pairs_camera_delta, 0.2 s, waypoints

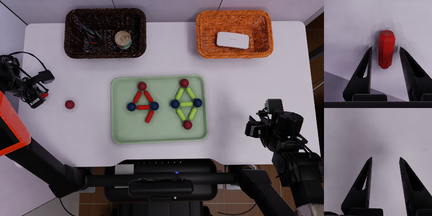R 326 35 756, -1 -44 90, 100 0 1, 35. L -485 -45 873, -1 15 99, 59 80 -12, 36. Camera 874, 0 -15 -99

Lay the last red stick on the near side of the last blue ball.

R: position x=+0 y=+0 z=+0 grip=+1 | L: position x=+1 y=-1 z=+0 rotation rx=+0.2 ry=+0.0 rz=+0.0
